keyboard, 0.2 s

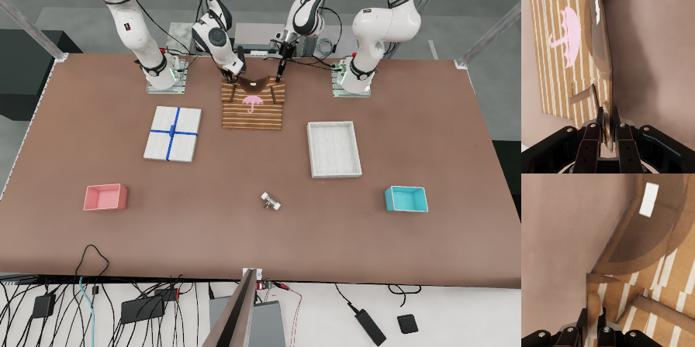R -166 977 872, 1 95 31, 19 30 -93, 14. L 93 986 865, -28 74 -60, 12 65 75, 13. Camera 1034, 0 95 31, 100 0 0

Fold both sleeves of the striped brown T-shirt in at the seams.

R> x14 L> x13
